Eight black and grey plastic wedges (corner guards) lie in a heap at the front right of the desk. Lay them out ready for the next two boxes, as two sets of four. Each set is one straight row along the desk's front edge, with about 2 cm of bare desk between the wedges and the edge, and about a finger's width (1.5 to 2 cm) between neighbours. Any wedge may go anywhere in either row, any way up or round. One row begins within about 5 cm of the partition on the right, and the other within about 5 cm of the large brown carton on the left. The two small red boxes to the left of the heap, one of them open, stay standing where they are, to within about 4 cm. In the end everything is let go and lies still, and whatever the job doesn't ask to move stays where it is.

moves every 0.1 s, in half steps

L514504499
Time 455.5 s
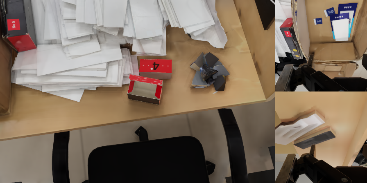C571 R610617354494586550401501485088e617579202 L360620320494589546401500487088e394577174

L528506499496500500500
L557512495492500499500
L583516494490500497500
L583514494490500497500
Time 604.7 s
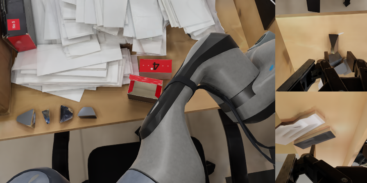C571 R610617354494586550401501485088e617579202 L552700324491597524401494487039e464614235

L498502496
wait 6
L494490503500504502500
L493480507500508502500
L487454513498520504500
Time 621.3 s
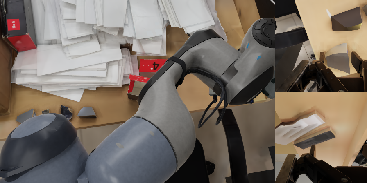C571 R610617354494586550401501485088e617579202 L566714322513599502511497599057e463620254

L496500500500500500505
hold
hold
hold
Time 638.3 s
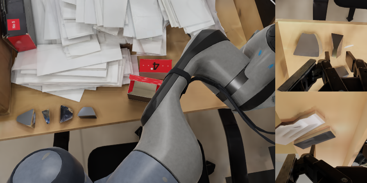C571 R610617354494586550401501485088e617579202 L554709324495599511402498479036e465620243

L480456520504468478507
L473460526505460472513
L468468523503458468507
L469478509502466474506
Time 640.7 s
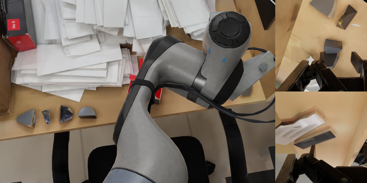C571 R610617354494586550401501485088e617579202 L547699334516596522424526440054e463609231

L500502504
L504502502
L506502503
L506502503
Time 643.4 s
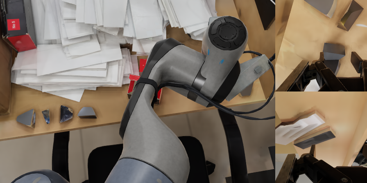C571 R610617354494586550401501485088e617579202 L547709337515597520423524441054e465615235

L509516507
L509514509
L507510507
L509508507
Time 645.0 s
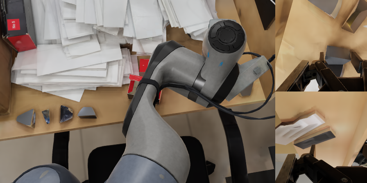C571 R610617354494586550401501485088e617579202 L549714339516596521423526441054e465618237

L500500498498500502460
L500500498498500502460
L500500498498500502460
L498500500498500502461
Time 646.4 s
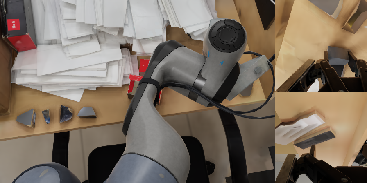C571 R610617354494586550401501485088e617579202 L549713339516596521424526441040e465619237

hold
hold
hold
L496494498
L496488498
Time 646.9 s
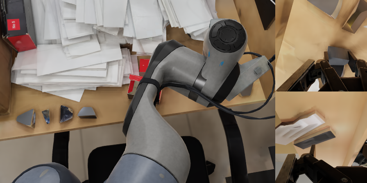C571 R610617354494586550401501485088e617579202 L549713339516596521423525442040e465618237

L494470495
L495452493
L491430485
L488412477
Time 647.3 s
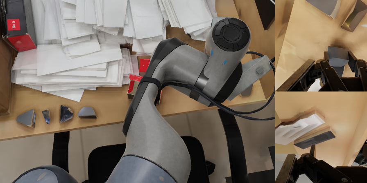C571 R610617354494586550401501485088e617579202 L549710338514597521422524443040e465617236

L478420456498512496490
L470436439498526496490
L457464420498538498490
L452486409498544496490
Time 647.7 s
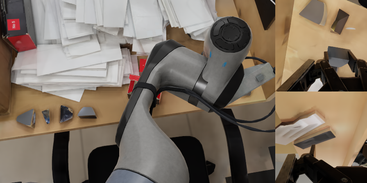C571 R610617354494586550401501485088e617579202 L547703330516597519414523455040e463609230

L463494428499532494490
L466504431499532492490
L472506437499532492490
L479504446499528490490
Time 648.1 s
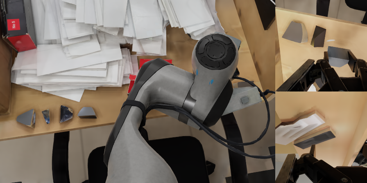C571 R610617354494586550401501485088e617579202 L542705321518597516407522472040e460603223

L486510457499520490490
L493512467499510490490
L498510478499504490490
L503510488499500490490
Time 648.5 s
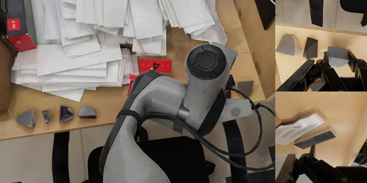C571 R610617354494586550401501485088e617579202 L540709316519597514405522479040e460602221

L507508495499500490490
L508508499499498490490
L508504503501498490490e502504498
L509506507501498492490e504508498
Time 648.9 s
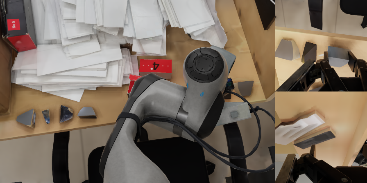C571 R610617354494586550401501485088e617579202 L540711315520597512405522479040e460602221

L509510509503498492490
L509510511503498492490
L511510511503498492490
L511508511503498492490
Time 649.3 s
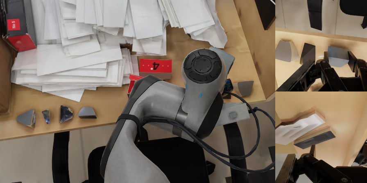C571 R610617354494586550401501485088e617579202 L540712315520597512405522479040e460603221

L513504513503498492490
L513500513503496492490
L515498513503496492490
L515498513503496492490
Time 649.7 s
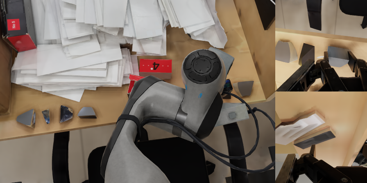C571 R610617354494586550401501485088e617579202 L540713315520597512405522479040e460603221

L515498511503496492490
L513498511503498494490
L509500507
L508500505
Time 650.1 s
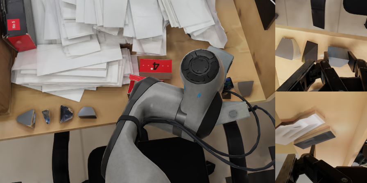C571 R610617354494586550401501485088e617579202 L541712316522597514406525478040e460604221

L504500502
hold
hold
hold
hold
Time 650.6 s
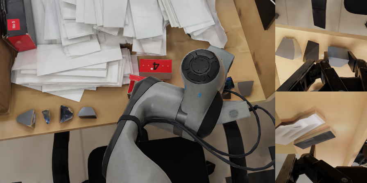C571 R610617354494586550401501485088e617579202 L542712316523596514406525478040e461604222

L500500498500500500524
L500500498500500500524
L500498498500500500524
L500498500500500500517
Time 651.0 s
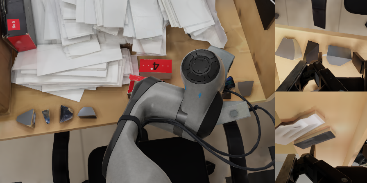C571 R610617354494586550401501485088e617579202 L542712316523596514406525478061e461604222

L498498500500500500505
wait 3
L496494498
L496488498
L493472509498496500500
L492456523498492502500
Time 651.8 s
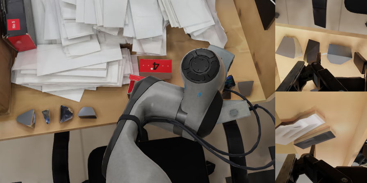C571 R610617354494586550401501485088e617579202 L542712317523596514406526478064e461604222

L496452548496484502500
L498454564493476505500
L500460580491472507500
L498474564493478507500
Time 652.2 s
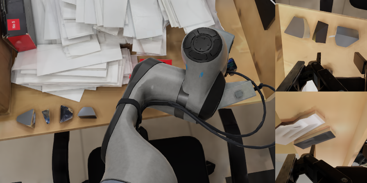C571 R610617354494586550401501485088e617579202 L542704326523596515409526469064e461604226

L500482568495478510500
L498488566497478510500
L500490564499478512500
L499492554499480510500
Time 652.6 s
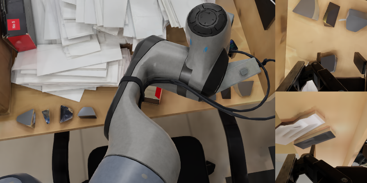C571 R610617354494586550401501485088e617579202 L543701336521597514412525460064e462606233

L500492548499482510500
L496492542499484510500
L497492536499486510500
L495490534499488510500
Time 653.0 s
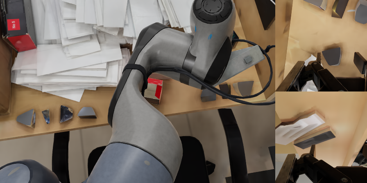C571 R610617354494586550401501485088e617579202 L544701341519597515414524455064e463608238

L493492529501488510500
L492492525501490510500
L492492523501490510500
L492492523499490508500
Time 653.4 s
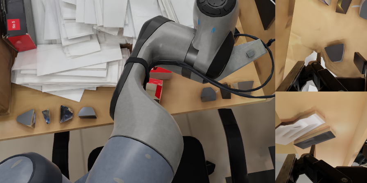C571 R610617354494586550401501485088e617579202 L544700343518597515415523453064e463610240

L492492525499490508500
L490492523501490508500
L488492517501492508500
L489494513501494508500
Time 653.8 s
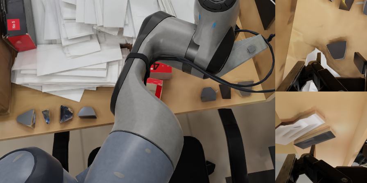C571 R610617354494586550401501485088e617579202 L544700345518597515416523452064e463610242

L489494509501494508500
L487494509501494508500
L487494509501494508500
L491494507501494506500
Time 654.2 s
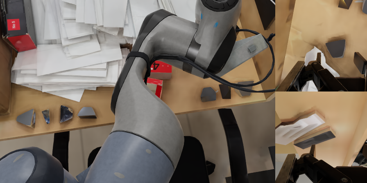C571 R610617354494586550401501485088e617579202 L543699346515598515416521450064e463611242

L495496506
L498500504
hold
hold
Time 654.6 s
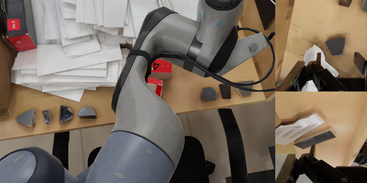C571 R610617354494586550401501485088e617579202 L543699347514598516416520449064e463611243

hold
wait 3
L500498498502504502500
L502500496503506506500
L503502494509512515500
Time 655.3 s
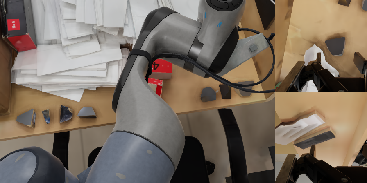C571 R610617354494586550401501485088e617579202 L543699347512598517415519451064e463612243

L505506492514516521500
L507510491521522528500
L509514489525526532500
L511516487529528537500
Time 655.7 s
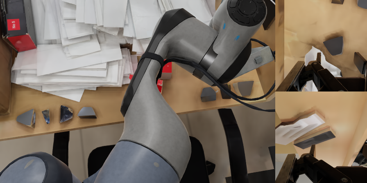C571 R610617354494586550401501485088e617579202 L544700345501597524408511462064e464616241

L511516487529528539500
L509514491529528539500
L509512495529528537500
L506512499529528537500
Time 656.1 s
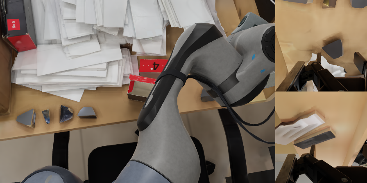C571 R610617354494586550401501485088e617579202 L545702343489593536403499474064e466622238

L504510502529530537500
L499520508521522528500
L497528516514516519500
L494522518507510511500
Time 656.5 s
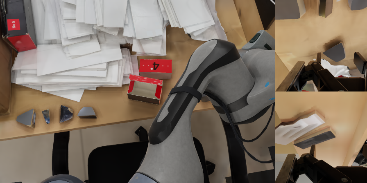C571 R610617354494586550401501485088e617579202 L546707343480585549402486484064e467630237

L492518523503506506500
L493514528502506502500
L495512528e498494518
L498506524e499490516
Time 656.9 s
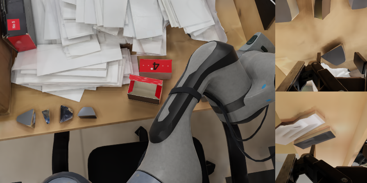C571 R610617354494586550401501485088e617579202 L544710345477583551403483485064e467633238

L500508518
L503508512
L505504509
L505504509
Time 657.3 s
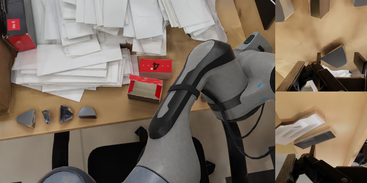C571 R610617354494586550401501485088e617579202 L543712347477583551403482485064e466633240

L505506511
L505506511
L505504511e499482514
L507502511e499482512
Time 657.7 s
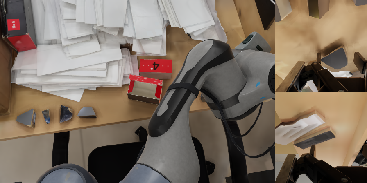C571 R610617354494586550401501485088e617579202 L542713348477583551403482486064e466633240

L508500505
L510494501497500494500
L508492499497500494500
L508492499497500494500
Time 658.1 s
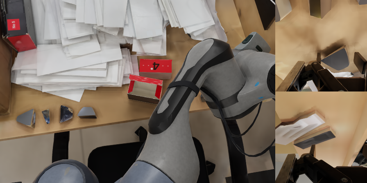C571 R610617354494586550401501485088e617579202 L543714349477583552403482486064e466633241

L506492499496500496500
L502494500
hold
hold
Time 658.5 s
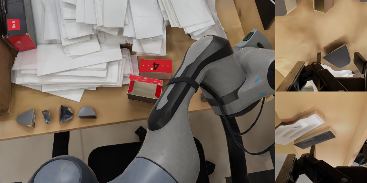C571 R610617354494586550401501485088e617579202 L544713349479584550402484486064e466631242

hold
L498504498
hold
hold
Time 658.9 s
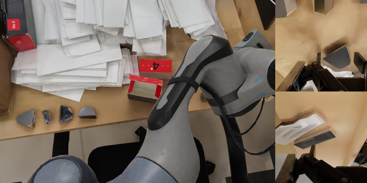C571 R610617354494586550401501485088e617579202 L544713348479584550402484486064e466631242

hold
hold
L498500502502502500460
L498500502502502500460
L498500500502502500460
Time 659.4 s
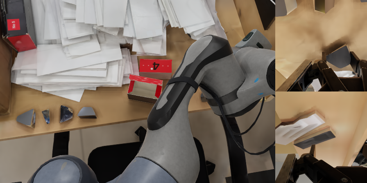C571 R610617354494586550401501485088e617579202 L544713349480584550402485486045e466631242

L496502498500500500460
L496502498500500502460
L498502498500500502460
L498502498500500502460
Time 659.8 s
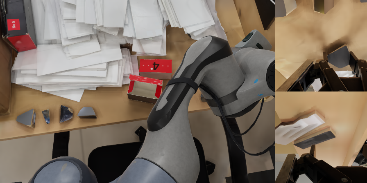C571 R610617354494586550401501485088e617579202 L544713349480584551402485486043e466631242

hold
L498494498
L498488496
L499472490
L498454484
L492452477489512505490
L487456471479522508490
